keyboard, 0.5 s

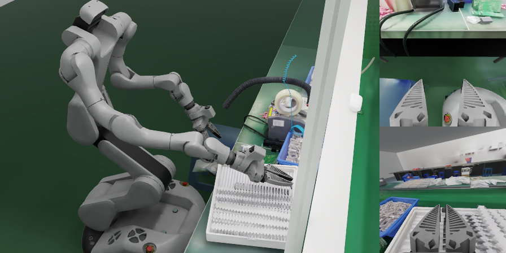R 386 1143 1295, 92 38 -11, -16 11 -98, 17. L 135 1359 1831, 55 82 -19, -33 0 -94, 119. Base. Camera 1270, 0 56 83, 100 0 0

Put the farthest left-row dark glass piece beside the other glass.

R> a1 r8 s1 x5 L> x1
